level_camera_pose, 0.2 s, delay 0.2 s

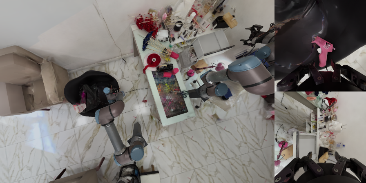R 952 815 601, -22 68 70, -21 -73 65, 87. L -365 1465 133, 0 100 -1, 46 0 89, 65. Camera 1114, 0 99 10, 100 0 0
R738704400478568570479427565087 L409866283500600499546500589065

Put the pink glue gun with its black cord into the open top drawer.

R738704400478569570479427565087 L409870283500600500545500589064
